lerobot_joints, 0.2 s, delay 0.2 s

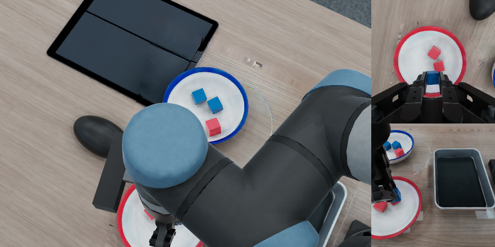R joints -191 -103 146 -132 -90 -28, 309 75 77, -1 0 -100, 29 -96 0, 19. Camera 220 190 765, 19 -32 -93, -86 -51 0
{"j1.pos": -191.1, "j2.pos": -103.3, "j3.pos": 145.9, "j4.pos": -132.1, "j5.pos": -90.1, "j6.pos": -28.1, "grip.pos": 22}

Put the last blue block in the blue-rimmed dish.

{"j1.pos": -207.9, "j2.pos": -97.6, "j3.pos": 141.1, "j4.pos": -133.2, "j5.pos": -90.0, "j6.pos": -9.2, "grip.pos": 0}
